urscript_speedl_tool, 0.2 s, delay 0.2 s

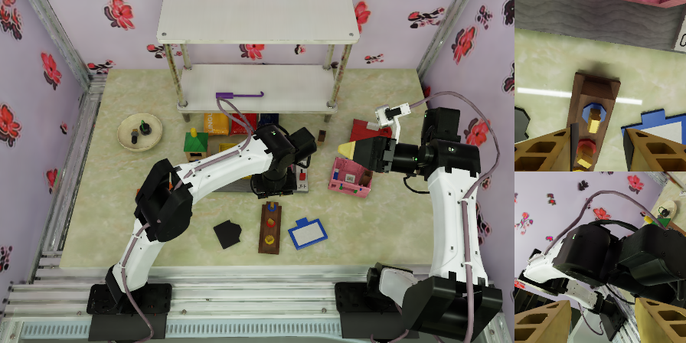R 176 604 391, -96 11 25, 23 82 52, 41. L 46 848 412, 3 100 5, 99 -4 13, 32. Camera 952, 0 87 49, 100 0 0

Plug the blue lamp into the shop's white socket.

speedl(in_tool([0.000, 0.000, 0.000, 0.00, 0.00, 0.00]), a=5) # right
rq_move(145) # right
speedl(in_tool([0.004, 0.007, -0.001, 0.00, 0.01, 0.02]), a=5) # left
rq_move(166) # left
